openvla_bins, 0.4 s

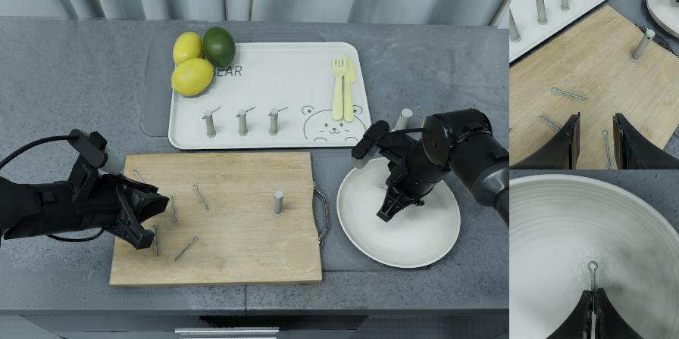R 231 39 753, -3 37 93, 62 -72 31, 2. L -136 40 630, 62 -2 78, 67 52 -52, 19. Camera 705, -1 -51 -86

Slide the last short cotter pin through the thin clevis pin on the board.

95 122 118 155 106 81 0 147 126 131 103 150 122 49
